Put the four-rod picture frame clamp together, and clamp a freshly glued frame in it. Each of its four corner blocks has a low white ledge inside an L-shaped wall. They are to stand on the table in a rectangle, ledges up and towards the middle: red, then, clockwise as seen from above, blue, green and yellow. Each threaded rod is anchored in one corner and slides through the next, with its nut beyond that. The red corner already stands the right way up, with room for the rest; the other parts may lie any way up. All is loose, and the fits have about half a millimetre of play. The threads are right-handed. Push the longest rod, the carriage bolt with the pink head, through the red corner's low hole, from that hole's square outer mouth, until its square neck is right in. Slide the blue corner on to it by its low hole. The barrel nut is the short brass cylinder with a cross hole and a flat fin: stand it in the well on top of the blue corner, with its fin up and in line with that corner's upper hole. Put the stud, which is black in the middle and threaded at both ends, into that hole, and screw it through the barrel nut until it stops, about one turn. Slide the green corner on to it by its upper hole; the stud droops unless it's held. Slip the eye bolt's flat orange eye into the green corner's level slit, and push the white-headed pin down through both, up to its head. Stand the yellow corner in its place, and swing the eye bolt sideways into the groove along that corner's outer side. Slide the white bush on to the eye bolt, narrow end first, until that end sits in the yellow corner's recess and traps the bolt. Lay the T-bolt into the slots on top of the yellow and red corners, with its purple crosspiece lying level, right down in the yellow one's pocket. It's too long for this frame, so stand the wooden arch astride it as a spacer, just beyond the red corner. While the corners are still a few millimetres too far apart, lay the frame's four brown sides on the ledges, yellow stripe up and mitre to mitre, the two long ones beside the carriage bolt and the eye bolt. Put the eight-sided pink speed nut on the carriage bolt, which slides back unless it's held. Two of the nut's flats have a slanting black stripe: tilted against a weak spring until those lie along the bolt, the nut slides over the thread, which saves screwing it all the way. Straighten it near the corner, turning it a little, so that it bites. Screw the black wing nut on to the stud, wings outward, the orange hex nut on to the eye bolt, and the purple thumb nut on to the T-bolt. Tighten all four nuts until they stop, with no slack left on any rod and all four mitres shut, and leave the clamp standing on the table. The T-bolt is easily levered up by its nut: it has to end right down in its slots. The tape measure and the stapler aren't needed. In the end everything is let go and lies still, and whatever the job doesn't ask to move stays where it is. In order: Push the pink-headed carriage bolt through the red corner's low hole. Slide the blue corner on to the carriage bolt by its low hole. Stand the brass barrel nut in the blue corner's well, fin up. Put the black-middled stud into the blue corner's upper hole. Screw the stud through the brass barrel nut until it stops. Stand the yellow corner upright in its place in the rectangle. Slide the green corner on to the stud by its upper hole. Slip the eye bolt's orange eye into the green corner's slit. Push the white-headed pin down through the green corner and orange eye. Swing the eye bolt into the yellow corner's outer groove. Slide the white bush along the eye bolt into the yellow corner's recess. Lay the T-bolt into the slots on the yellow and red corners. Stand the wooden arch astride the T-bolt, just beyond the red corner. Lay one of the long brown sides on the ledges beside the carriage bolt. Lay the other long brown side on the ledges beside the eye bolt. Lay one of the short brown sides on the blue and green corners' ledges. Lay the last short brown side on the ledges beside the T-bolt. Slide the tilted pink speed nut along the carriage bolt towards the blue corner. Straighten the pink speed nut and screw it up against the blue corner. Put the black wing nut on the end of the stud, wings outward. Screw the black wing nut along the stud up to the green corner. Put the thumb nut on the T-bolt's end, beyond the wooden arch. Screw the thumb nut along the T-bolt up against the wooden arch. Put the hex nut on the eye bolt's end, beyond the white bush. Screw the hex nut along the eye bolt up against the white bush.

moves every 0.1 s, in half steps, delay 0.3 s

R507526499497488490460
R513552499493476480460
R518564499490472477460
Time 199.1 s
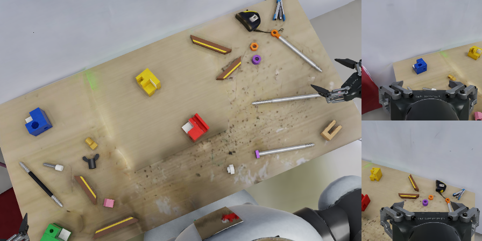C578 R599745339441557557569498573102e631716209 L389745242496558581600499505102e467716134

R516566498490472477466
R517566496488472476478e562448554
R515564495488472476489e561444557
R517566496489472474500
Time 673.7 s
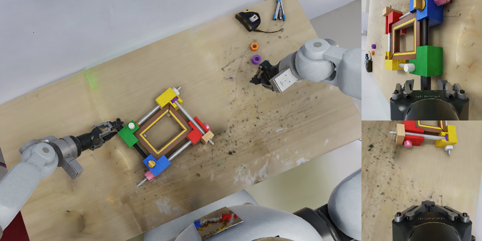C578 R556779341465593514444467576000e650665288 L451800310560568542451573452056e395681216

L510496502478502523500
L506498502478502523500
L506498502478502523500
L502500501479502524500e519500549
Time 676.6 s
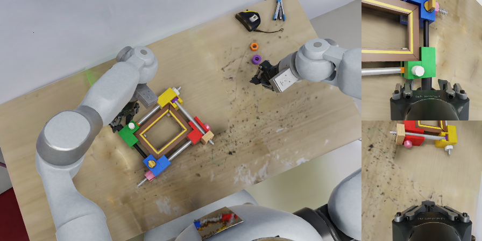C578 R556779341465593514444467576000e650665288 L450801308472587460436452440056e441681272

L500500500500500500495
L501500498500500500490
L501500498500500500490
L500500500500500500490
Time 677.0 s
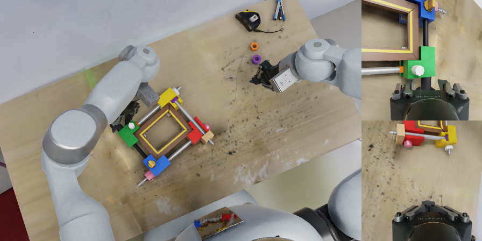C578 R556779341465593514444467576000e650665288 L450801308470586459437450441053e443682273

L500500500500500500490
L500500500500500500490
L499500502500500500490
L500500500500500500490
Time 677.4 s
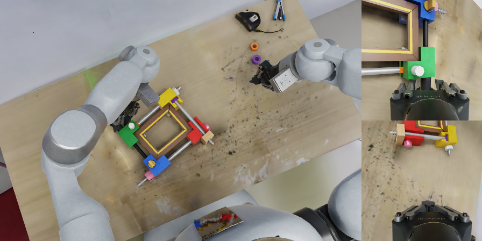C578 R556779341465593514444467576000e650665288 L450801308470586459437450441040e443682273

L502500501500500500490
L502500501500500500490
L502500501500500500492
L502500501500500500493
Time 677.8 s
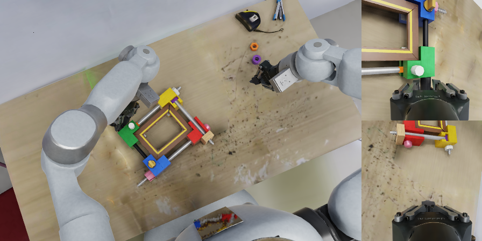C578 R556779341465593514444467576000e650665288 L450801308470586459437450441027e443682273

L502500501500500500495
L500500500500500500505
L503498497504500495500
L507498492509500489500
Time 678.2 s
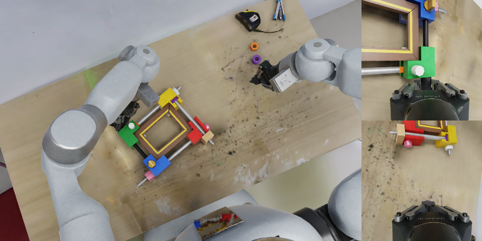C578 R556779341465593514444467576000e650665288 L450801308470586459437450441024e442682273

L507498492517500479500
L510498491522502472500e414450462
L510498491522502472500e415456454
L507498492522502472500
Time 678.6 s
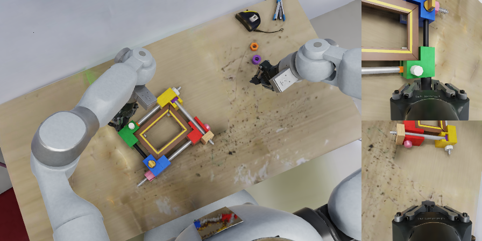C578 R556779341465593514444467576000e650665288 L450801308473588462436454439024e439680272

L507500492522502472500
L507500492524502473500
L505500493524502473500
L505500493523502470500
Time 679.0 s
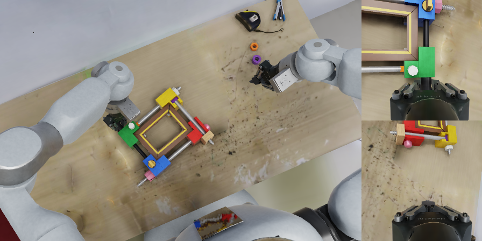C578 R556779341465593514444467576000e650665288 L451801308494598481429482432024e419672261

L502500494522500472500
L500500494524500473500
L500502496524500473500e458520418
L498502495522500472500e465524421
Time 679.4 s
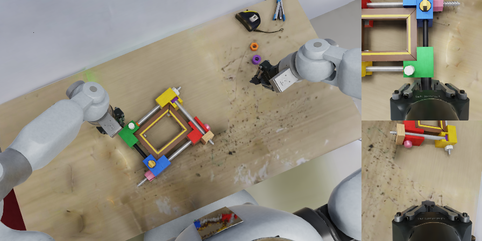C578 R556779341465593514444467576000e650665288 L451801309514599499427510432024e406670246

L495504496522500472500
L493504495523500475500
L491506496523498475500
L489506495521498474500
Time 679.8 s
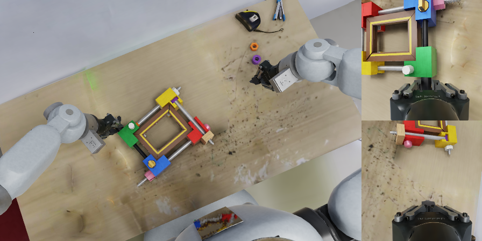C578 R556779341465593514444467576000e650665288 L451801309534592517432537437024e397673231

L486508497521498474500
L486508497523498475500
L486508497522498477500
L486506497521498476500
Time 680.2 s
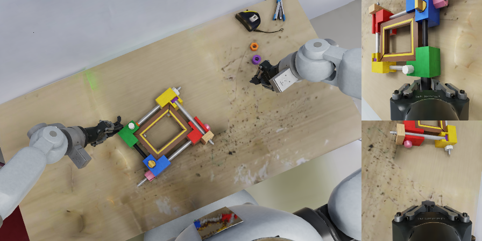C578 R556779341465593514444467576000e650665288 L452800309552579533442561446025e395677221

L492502499517498481500
L497498501512498487500
L497498501507500494532
L497500501503500499532
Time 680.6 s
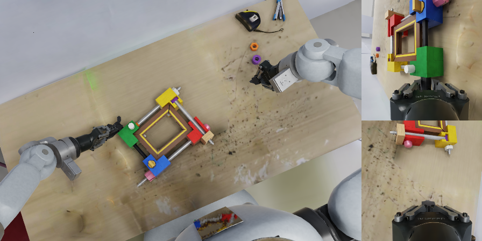C578 R556779341465593514444467576000e650665288 L452800309566560545456579458024e395683217

L499500502500500500523
L502500501500500500506
L504498502
hold
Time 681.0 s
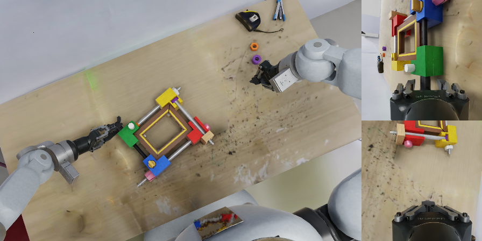C578 R556779341465593514444467576000e650665288 L451800309568556548459583461050e396685216

hold
hold
hold
hold
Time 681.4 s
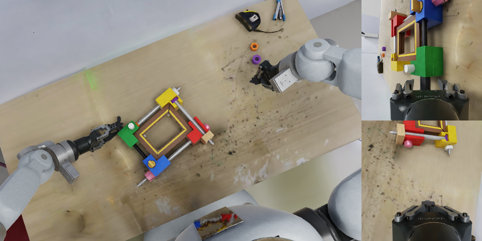C578 R556779341465593514444467576000e650665288 L451800309568556548459582461055e396685216

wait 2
R507508503509490499540 L498484495492500510500
R513516505520480499540 L496468490482498518500
R518522503522476498540 L500456494482500518500
R517524505525476497528 L503462488482502518500
R518522509525476497515 L496468490480502522500
R517524505523476496507 L495470491480502522500
R520522510524476495500 L492472493481502520500
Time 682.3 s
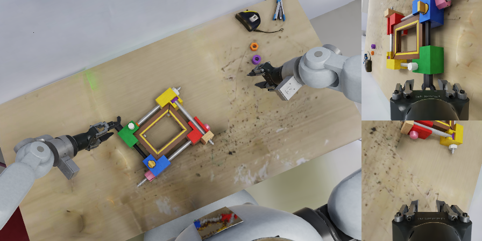C578 R558781344463590523433457561044e651664286 L449795308558570541449571451055e393677213

R522524509524476495500 L486478488481502520500
R521524513526478495500 L494488493489502511500
R523526512525478493500 L504496500
R523526512525480491500 L502504496
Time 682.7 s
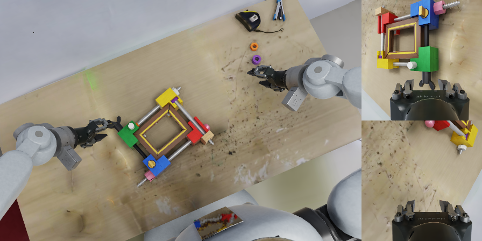C578 R561785347459585533423449537055e652664285 L445790306545584529439553441055e391670214

R521524513527480492500 L502502496
R518526509525478491500 L502502496
R519526512526480489500
R519524512526482489500
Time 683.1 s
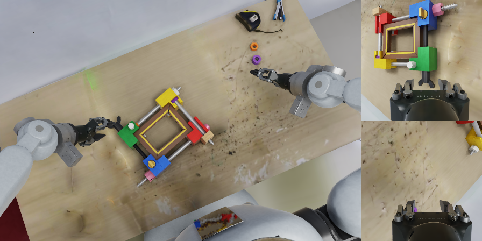C578 R564789351457579543416447513055e652665285 L445788306543586526437550440055e391668215

R520526510526480489500
R521524513527480487500
R521526513527482487500
R518524514527484487500
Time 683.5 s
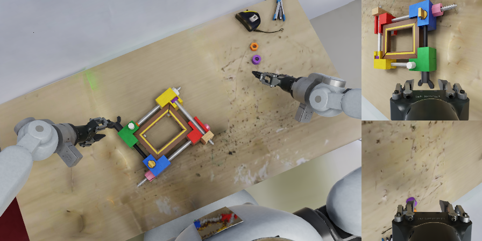C578 R567792354455573551412453492055e651667286 L445788306543586526437550440055e391668215

R521526513526484485500e493530501 Le501490509
R521526513526484485500e494532500 Le501490509
R520522515525486486500
R514518508516492492500
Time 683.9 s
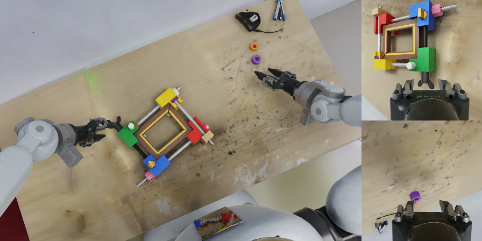C578 R570796358454565561411467467055e649671288 L445788305543586526437549440055e391668215

R512514507514494493500
R510514506515492489500
R511514505513494490500
R509512504511494494500
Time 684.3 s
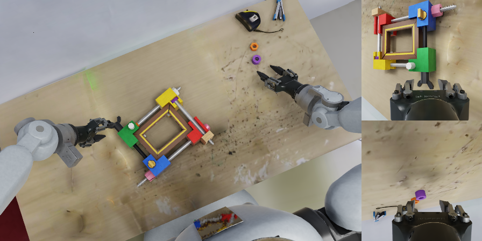C578 R573799361453558566413480455055e647676289 L445788305543586526437549440055e392667216

R507508503506496496500e503516488
R507508505507496494500e503518486
R505504509514496493500
R506508507516494492500
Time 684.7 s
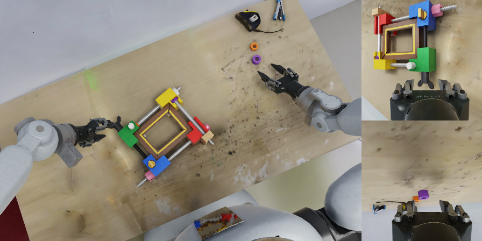C578 R574801362452554569415490449055e646679289 L445788305543586526437549440055e392667216

R503510503512494492500
R506508502504498495500 Le501492507
Le501492507
hold
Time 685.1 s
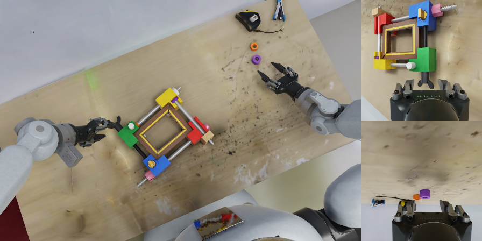C578 R575802364452550572416499445055e646682288 L445788305543586526437550440055e392666216

hold
hold
hold
R493512517
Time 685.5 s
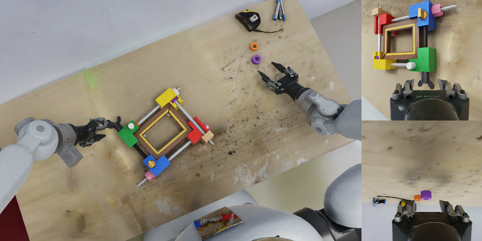C578 R575802364452550572417501445055e645683289 L445788305543586526437550440055e392666217

R487520531
R488514534
R488510530
R488512523e495524491
R485508520e496526488
R494510515
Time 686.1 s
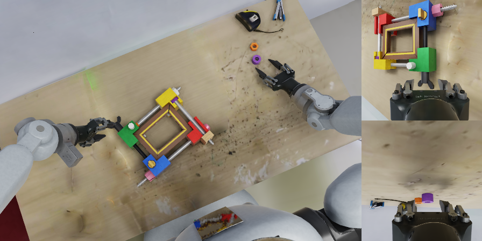C578 R573806368452550572417500445055e643687290 L445788305543586526437550440055e392666217

R494508510
R496504505
R496504505
R493504508e500514489
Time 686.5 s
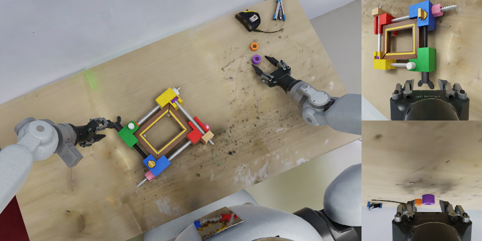C578 R571808372452550572417500445055e641691289 L445788305543586526437550440055e392666217

R492504510e501516487
R495504507
R495506502
R496504500500500500460
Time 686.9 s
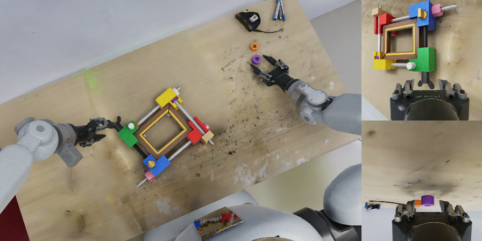C578 R569809373452550572417501444055e641692288 L445788305543586526437550440055e392666217

R499502502500500500460
R502500501500500500460
R502500501500500500470
R500500500500500500470
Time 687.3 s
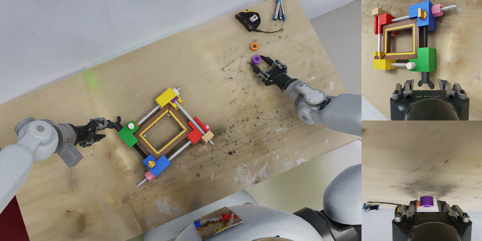C578 R568809374452550572417500445037e640694288 L445788305543586526437550440055e392666217

R500500500500500500470
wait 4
R493468497 L520482508494500504463
R486436492497502501490 L542464519491502507463
R481436488492508510490 L564458533491506507474
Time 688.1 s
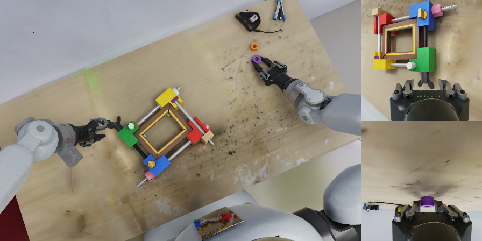C578 R568809374452550572417500445030e641693288 L445788305543586526437550440055e392665218

R480456479487512516490 L563470530486504507492
R486474477488510514490 L555480525489504506500
R490486477486510514490e514494482 L551490529490504509500e526512558
R489496474482512517490e512500481 L554498531485502511500e537520569
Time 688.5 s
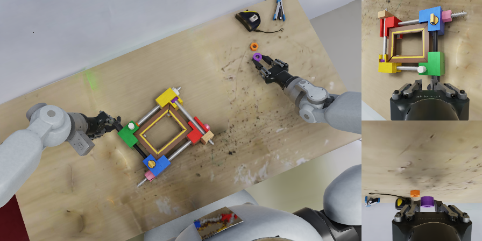C578 R567801372453551572414495449030e644687287 L454783309539590518435541437019e394663225

R489498474485512515490 L561498531488502508500
R489500474486512514490 L554500533488502508500
R487498473485514515490 L555502529485502509500
R486496475488512514490 L555498534488502508500
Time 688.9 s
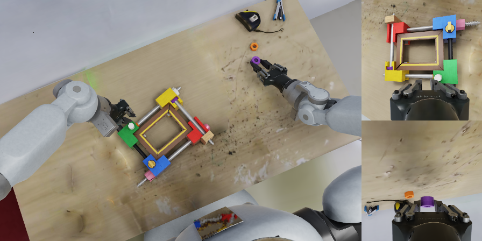C578 R565799367454554570412479458030e647686284 L466781314534594508431530435019e401665240

R486498475488512514490 L554500533488502508500
R486498475485514515490 L555502535487502510500e567526564
R486498475485514515490 L555502534487502510500e568530556
R486496477486514514490e506506485 L555512529488500508500
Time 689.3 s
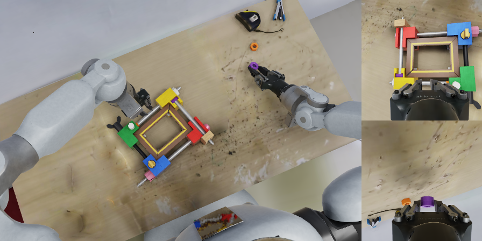C578 R563799362455557569411466470030e648685283 L479782319528596497428519433019e412666255

R485498474486514514490e507506483 L555522529488500508500
R485498474485514515490 L552524526488500508500
R482500469482516518490 L549530518491500507500
R481498466481520520490 L547540511491500507500e573548523
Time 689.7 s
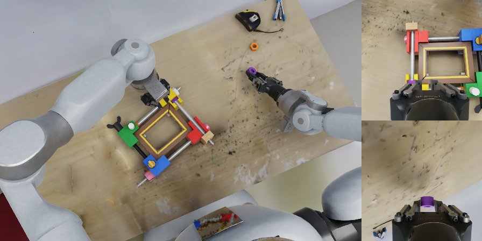C578 R561799357457560567412454484030e648686281 L491783324522597487426508434019e427671267

R481496462481520520490 L527528502494500504500e543536511
R477498460478520521490 L507508505
R478498463478522521490e505512478 L493498508
R478496465481522520490e505514476
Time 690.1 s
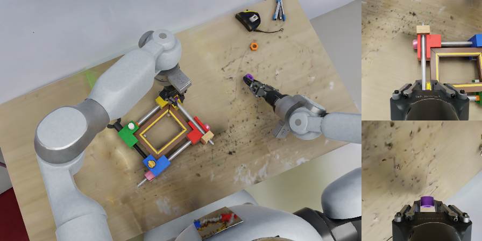C578 R558800351458563565419442503030e649687279 L502790326517596480424499434019e442678274

R477498460479524520490
R477498460479524520490
R477496462481524520490
R478498463481524520490
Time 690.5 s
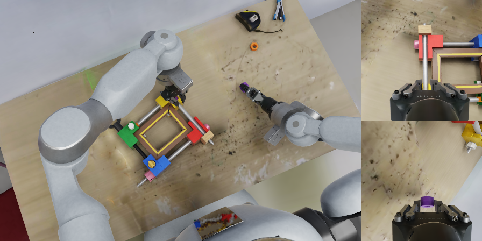C578 R554800343459567562431433527030e650688276 L502790327517596480425499434019e443679274

R477498462479522520490
R478498463479524520490e502520468
R478496463481526520490e503524462
R480500459479526520490
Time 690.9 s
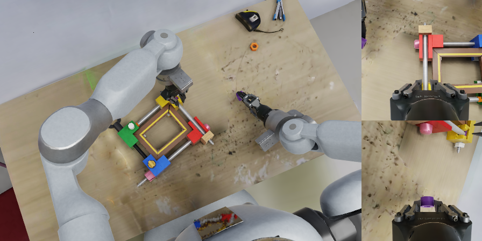C578 R551800336460571559448430549030e650691273 L502790327517596480425499434019e443679274

R480498464480524518490
R479496466482526518490
R478496463482526518490e497530455
R479498461480526518490e495532448
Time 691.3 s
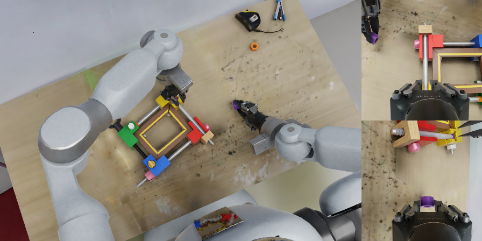C578 R547801328461574555469433568030e650695267 L502790327517596480425499434019e443679274

R481498462480528518490
R480498464481528516490
R480498464481528516490
R479496466482528517490
